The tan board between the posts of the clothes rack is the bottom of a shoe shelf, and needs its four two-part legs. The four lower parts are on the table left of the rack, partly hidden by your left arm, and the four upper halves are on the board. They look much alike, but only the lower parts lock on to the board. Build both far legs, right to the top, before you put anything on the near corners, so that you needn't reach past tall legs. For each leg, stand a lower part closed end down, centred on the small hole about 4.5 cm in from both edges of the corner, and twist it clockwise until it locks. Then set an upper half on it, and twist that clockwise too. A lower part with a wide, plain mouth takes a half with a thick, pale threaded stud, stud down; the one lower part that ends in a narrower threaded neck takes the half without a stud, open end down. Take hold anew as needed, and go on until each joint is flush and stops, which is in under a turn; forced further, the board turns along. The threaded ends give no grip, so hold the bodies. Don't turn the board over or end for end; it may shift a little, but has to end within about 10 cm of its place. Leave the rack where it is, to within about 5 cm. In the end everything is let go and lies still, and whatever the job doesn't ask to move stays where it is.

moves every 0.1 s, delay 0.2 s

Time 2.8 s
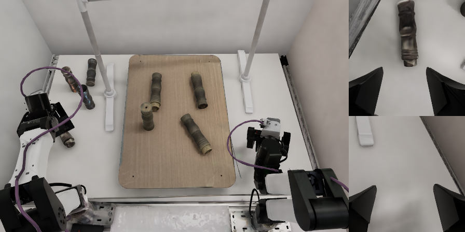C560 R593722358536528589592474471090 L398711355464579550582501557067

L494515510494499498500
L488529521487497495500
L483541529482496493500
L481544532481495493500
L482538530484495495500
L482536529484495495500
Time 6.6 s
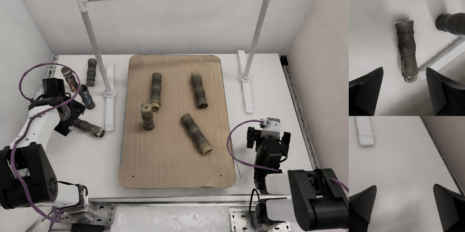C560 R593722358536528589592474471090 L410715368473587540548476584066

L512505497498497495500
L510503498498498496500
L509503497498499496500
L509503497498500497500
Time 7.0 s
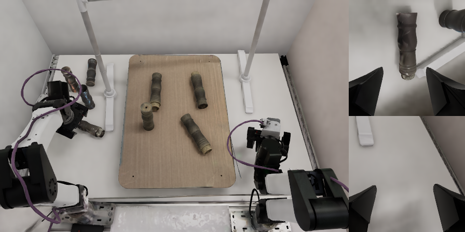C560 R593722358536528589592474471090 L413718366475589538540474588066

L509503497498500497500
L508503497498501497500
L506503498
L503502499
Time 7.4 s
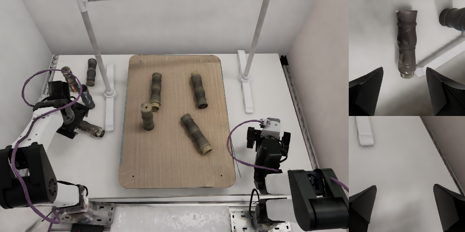C560 R593722358536528589592474471090 L414718366475589538539474588066

hold
hold
hold
hold
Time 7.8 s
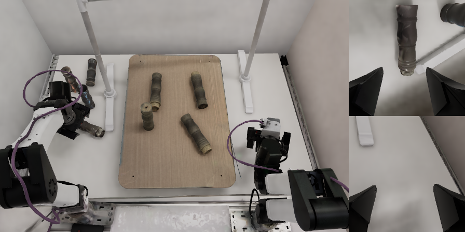C560 R593722358536528589592474471090 L415718365478590537539474588066

L497515511496503494500
L496528521492507487500
L490538527490508485500
L484536531492507487500
L486525526498506492500
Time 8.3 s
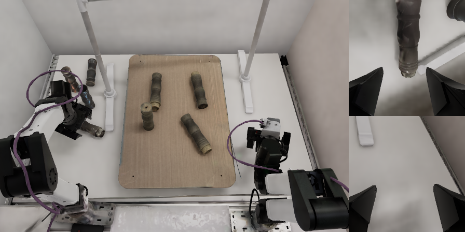C560 R593722358536528589592474471090 L416725367485594529539478590066

L488518522501505495500
L490513516502504497500
L490511514502503498500
L490508513
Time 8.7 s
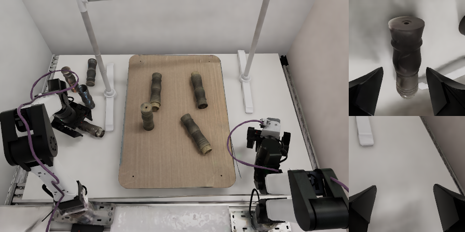C560 R593722358536528589592474471090 L413735371496598521540482590066

L490505511502501500500
L491501510
L491498509
L491497509
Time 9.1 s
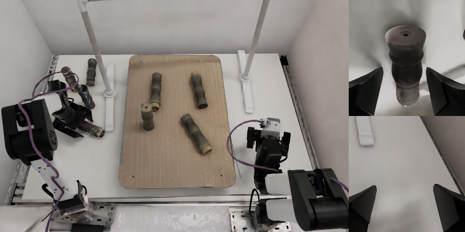C560 R593722358536528589592474471090 L413739372498598520541483590066

L491497508
L491497508
L493498506
L496500504
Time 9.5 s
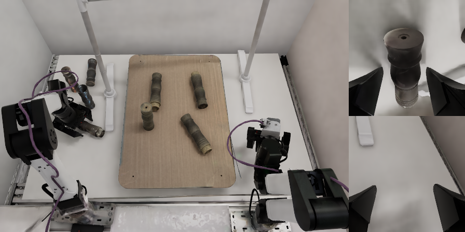C560 R593722358536528589592474471090 L412739373498598520541483590066

L499501502
hold
hold
hold
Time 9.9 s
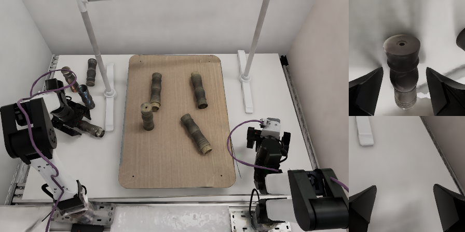C560 R593722358536528589592474471090 L410738374497598522541481589066

hold
L500499500500500500460
L500499500500500500460
L500499500500500500460
L500499499500500500465
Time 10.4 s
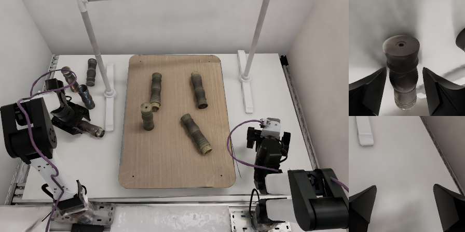C560 R593722358536528589592474471090 L410738375498598522541481589046

L500500499500500500465
L500499499500500500465
L498467507511500503490
L495434515521500506490
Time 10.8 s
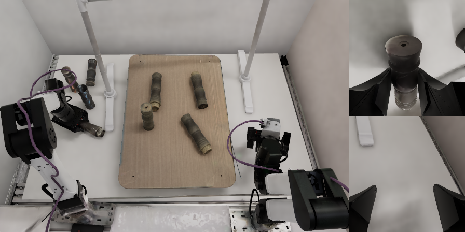C560 R593722358536528589592474471090 L410738375498598522541481589036

R488465505510493494500 L495416518527500508490
R476430510520486488500 L496411516528500508490
R465418511522480483500 L504425507522502505490
R461426509518478480500 L511438500516504502490
R460455508509478476500 L527444491510509498490
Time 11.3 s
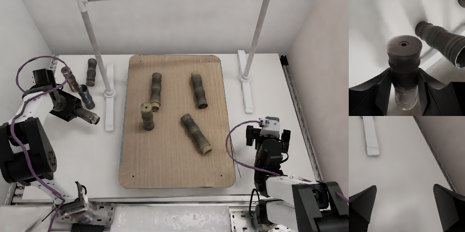C560 R590711360531515594593473474090 L409715381490588546544462581036

R459470510505478474500 L540440485507513495490
R458468509508477475500 L550439481505517494490
R457458508514476477500 L558442476502519492490
R456452505519475478500 L559449473499519491490
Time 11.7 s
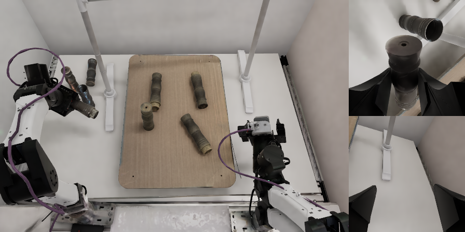C560 R579697361511500599590458490090 L413699379493583555548454575036

R454448503523474479500 L558454471496518491490
R453450500524474479500 L558454470496519491490
R453455497524474479500 L559452470497519490490
R454459495524474479500 L563450470499521489490
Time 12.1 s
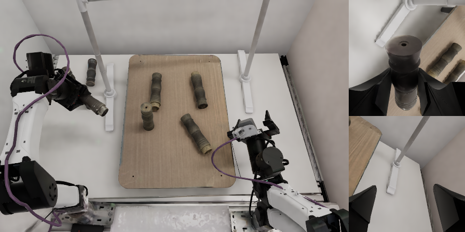C560 R567690362488489599581441504090 L429683374509582556557450565036

R454462493524474480500 L565450471500522489490
R454464492523473480500 L571455476501525487490
R455465491524473480500 L575459482502527486490
R456465491524473480500 L577473491501529485490
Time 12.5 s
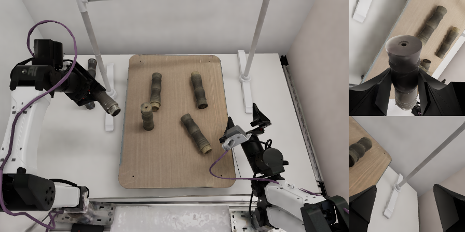C560 R555685362462480590566426512090 L446668368526580554565444552036

R457468492523474480500 L578482498501530485490
R459468492524475481500 L576491503502531485490
R459468491524475481500 L575493508505532484490
R461471491524476481500 L573496513508532483490
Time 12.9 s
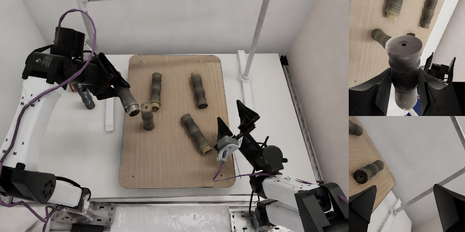C560 R543680359436477574548414515090 L467660366549576543570436533036

R462472491524476481500 L573498516509533482490
R464477492522477481500 L571501516508533483490
R466484493519478481500 L570502515508532483490
R471492495514482483500 L561502511507528485490
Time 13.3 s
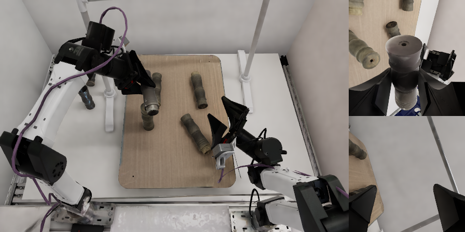C560 R532673357417476551530405505090 L487664370567569527569428513036

R475498497510484485500 L553502507506525486490
R482503500505489488500 L539499502505519489490
R487505502502493491500 L529497500504514491490
R492504502500496494500 L519495496503510493490
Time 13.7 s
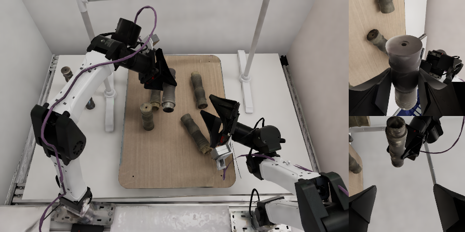C560 R525669355408481534518402494090 L501669376577563512564423498036

R495502503500497497500 L514491494503508493490
R496498503 L512489493502506494490
R497495503 L511490493502505494490
R498494503 L511490493502505495490
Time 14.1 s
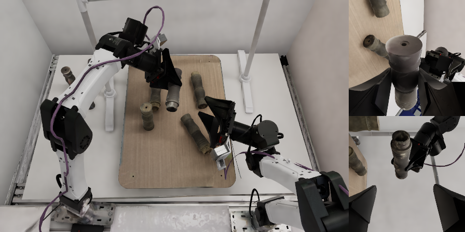C560 R523672355405488529511401494090 L506671378580560507561421492036

R498493503 L511490493502505495490
R498495503 L510492494501505495490
R499499502 L507493496501503496490
R500502501 L503496499
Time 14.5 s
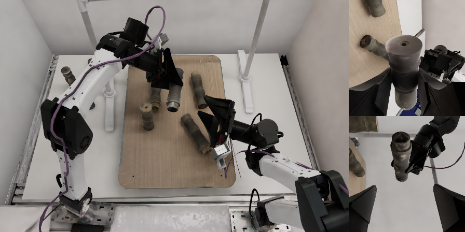C560 R522670355405487528511401493090 L507670377581558506559420490036

R500502501
hold
hold
L498502500
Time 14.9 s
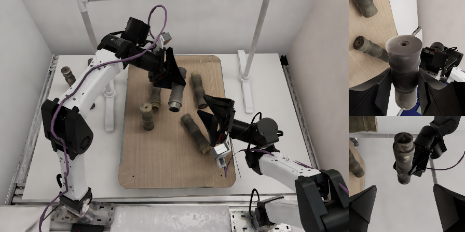C560 R522670355405487527511401493090 L509668376583555504555418487036

L498502500
L498502500
L499502500
L499502500
L498502500
L499502500
R479497510500502500500 L499502500
R459495519500503499500
R450494521500503499500
R456497520500504499500
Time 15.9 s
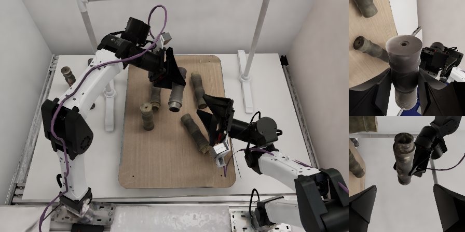C560 R519670356404488526511401493090 L509668376583555504555418487036

R472500516500505499500
R479500512500504500500
R485498507
R489497504501502501500
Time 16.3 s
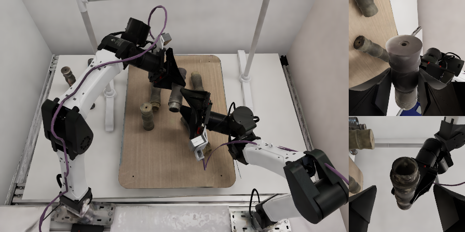C560 R505669360404489524510401493090 L509669376583556504556418488036

R495497503
R498497503
R500497502
R500496501
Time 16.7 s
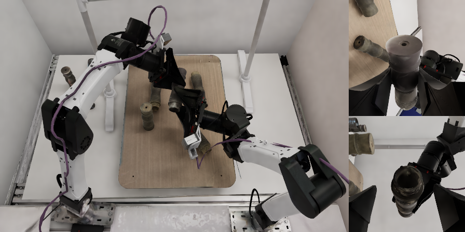C560 R501669361404489525509401493090 L509669376583556504556418488036

R500497501
R500497501
R500497501
R500497500
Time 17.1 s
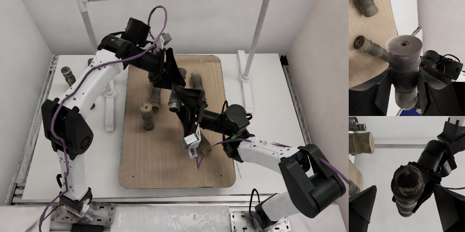C560 R501669362404489526509401493090 L509669376583556504556418488036

R500497500
R500498500
R500498499
R500498499
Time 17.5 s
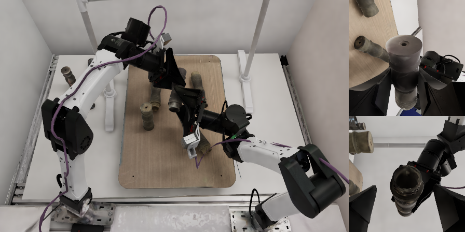C560 R501669362404489526510401493090 L509669376583556504556418488036

R500498499
R501498500
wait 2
R500499500500500500460
R500500500500500500460
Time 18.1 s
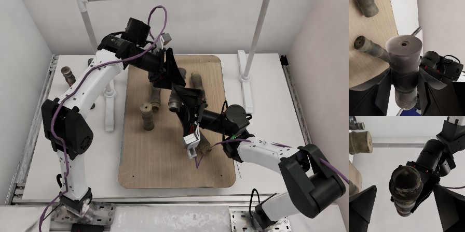C560 R501668362404488526510401492090 L509669376583556504556418488036

R500500500500500500460
R500500500500500500460
R500500500500500500460
R500500500500500500460
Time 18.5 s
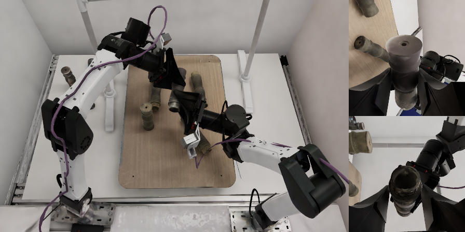C560 R501668362404488526510401492045 L509669376583556504556418488036

R500500500500500500460
R500500500500500500460
hold
hold
